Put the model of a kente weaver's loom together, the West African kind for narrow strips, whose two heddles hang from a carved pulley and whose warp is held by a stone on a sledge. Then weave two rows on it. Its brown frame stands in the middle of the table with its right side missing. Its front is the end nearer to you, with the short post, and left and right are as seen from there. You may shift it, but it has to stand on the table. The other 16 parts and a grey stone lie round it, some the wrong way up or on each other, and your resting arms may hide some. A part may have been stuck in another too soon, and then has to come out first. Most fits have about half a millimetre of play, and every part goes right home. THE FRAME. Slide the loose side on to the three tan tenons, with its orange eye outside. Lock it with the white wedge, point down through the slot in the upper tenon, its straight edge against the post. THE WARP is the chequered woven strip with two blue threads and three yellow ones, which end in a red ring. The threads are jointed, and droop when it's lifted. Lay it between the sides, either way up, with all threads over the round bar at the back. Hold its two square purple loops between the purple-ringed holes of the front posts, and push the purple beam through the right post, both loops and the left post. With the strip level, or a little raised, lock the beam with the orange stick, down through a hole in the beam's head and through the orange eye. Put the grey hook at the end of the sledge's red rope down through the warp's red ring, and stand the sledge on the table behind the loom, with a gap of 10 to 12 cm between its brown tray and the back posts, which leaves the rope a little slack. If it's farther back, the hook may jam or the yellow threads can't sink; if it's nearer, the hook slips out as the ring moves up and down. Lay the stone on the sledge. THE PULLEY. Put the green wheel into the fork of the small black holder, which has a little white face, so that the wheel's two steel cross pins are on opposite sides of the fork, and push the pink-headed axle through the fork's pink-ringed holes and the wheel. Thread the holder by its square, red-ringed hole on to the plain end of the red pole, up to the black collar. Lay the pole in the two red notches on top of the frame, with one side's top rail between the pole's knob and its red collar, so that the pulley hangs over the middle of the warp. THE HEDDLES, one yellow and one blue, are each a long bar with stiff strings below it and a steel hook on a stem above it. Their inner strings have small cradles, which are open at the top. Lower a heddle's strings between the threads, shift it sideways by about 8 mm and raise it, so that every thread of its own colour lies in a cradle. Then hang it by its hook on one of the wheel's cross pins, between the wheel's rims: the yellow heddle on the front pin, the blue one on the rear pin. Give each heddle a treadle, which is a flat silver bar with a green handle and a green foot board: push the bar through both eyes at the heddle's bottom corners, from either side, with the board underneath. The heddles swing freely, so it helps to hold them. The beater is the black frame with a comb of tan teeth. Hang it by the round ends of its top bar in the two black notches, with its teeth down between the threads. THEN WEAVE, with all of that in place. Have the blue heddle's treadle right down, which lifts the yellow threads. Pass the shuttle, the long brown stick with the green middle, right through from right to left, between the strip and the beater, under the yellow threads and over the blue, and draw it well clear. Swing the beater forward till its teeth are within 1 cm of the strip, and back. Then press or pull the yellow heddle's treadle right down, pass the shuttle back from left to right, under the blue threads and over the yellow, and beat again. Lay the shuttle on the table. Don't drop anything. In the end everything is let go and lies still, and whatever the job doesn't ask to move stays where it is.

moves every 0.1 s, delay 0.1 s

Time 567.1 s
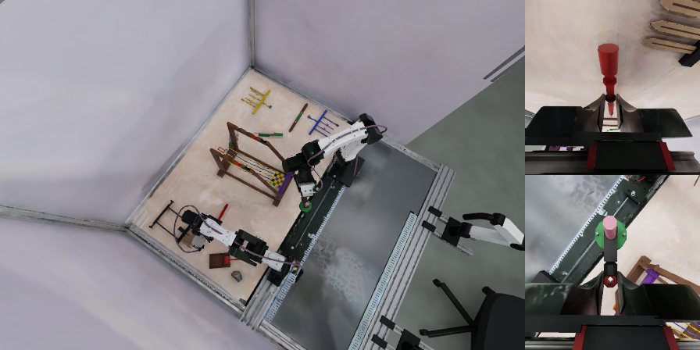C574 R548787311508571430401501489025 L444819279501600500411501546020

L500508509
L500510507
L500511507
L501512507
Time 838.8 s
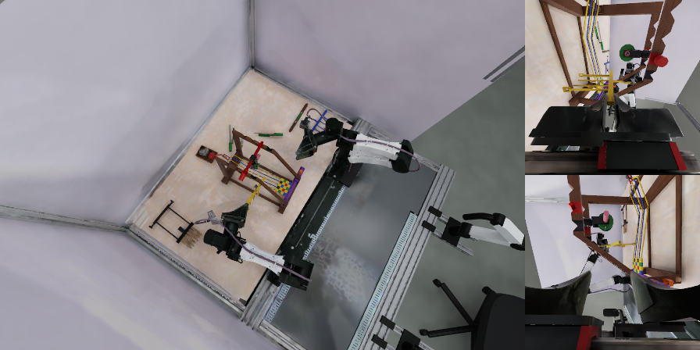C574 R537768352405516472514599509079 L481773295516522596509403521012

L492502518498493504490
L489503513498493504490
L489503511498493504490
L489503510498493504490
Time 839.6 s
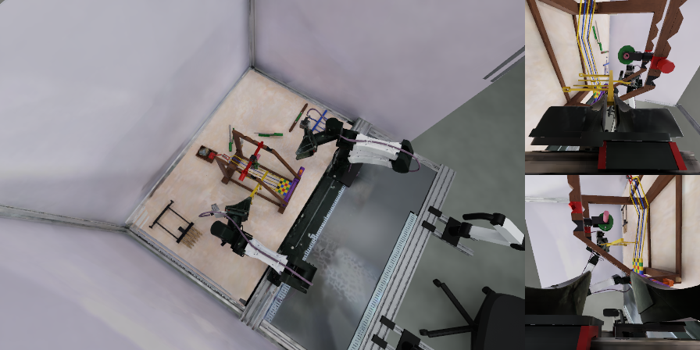C574 R537768352405516472514599509079 L485773303515523596509403521012

L490503507498494504490
L488503505498494504490
L488503504498494504490
L488503504498494504490
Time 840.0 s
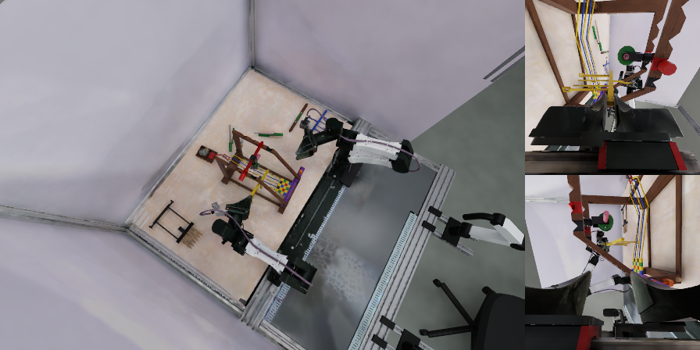C574 R537768352405516472514599509079 L485773304515523596509403522012

L488503504498494504490
L489503504499494504490
L489503503499495505490
L489503503499495505490
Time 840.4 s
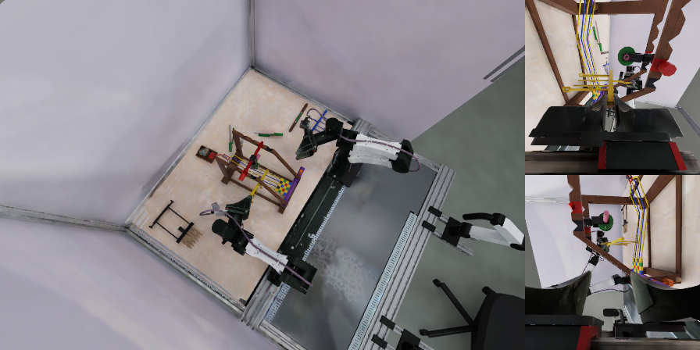C574 R537768352405516472514599509079 L485773304515523596508403522012

L489502503498495505490
L489502503498495505490
L489502503498495504490
L489502503498495505490
L489502503498495505490
L489502503498495505490
L489502503498495505490
L489502503498495504490
L490501503499496504490
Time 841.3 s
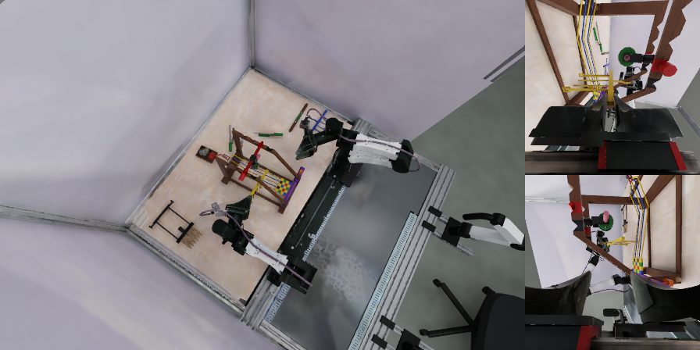C574 R537768352405516472514599509079 L484773304513524596508403523012

L492500503499497504490
L493500503500498504490
L493499502500498503490
L494499502500498503490
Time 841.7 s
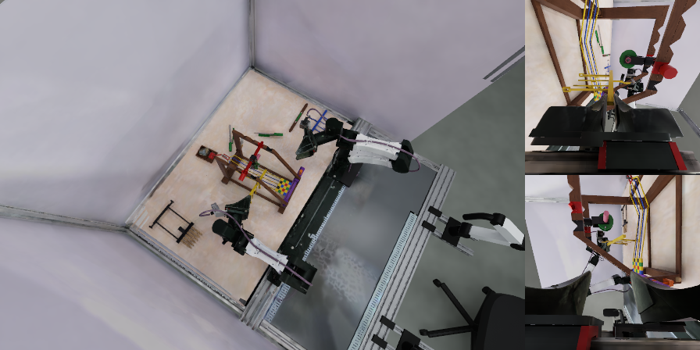C574 R537768352405516472514599509079 L484774304512525596508403524012

L494499502500498503490
L494499502500498503490
L494499502500498503490
L494499502500498503490
L495498502500499503490
L495498502501499503490
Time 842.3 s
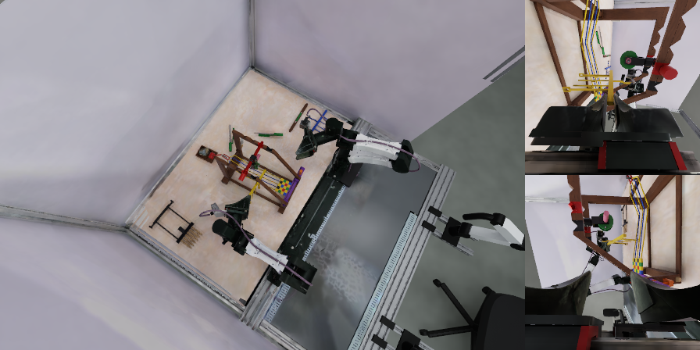C574 R537768352405516472514599509079 L483774304511525596509403524012

L496498502501499503490
L496498502501499503490
L496498502
L496499502
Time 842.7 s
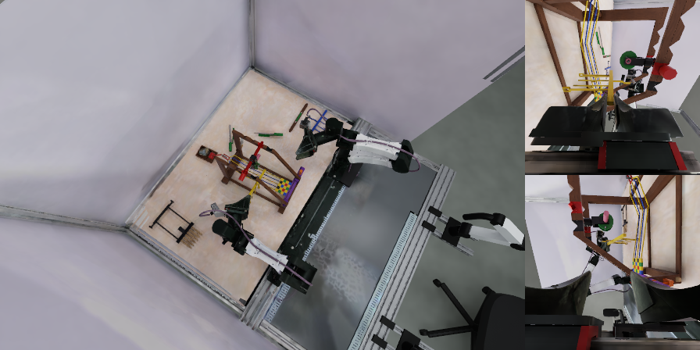C574 R537768352405516472514599509079 L483774304511525596509403524012

L496499502
L496499502
L496499502
L496499502
L497499501
L498499501
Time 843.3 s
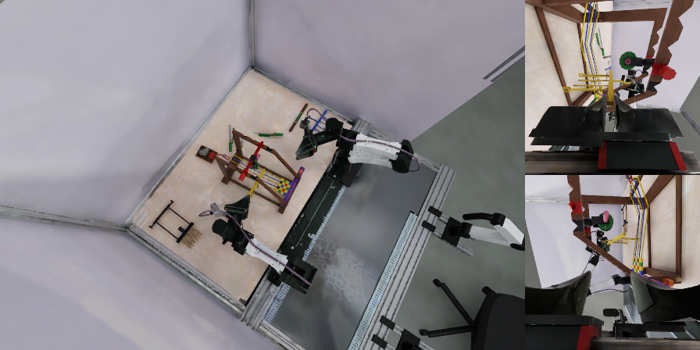C574 R537768352405516472514599509079 L483774304510525596510403524012

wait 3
L499494501
L500488501501500500490
L500483502502500499490
L501478502503500499490
L502476502503501498490
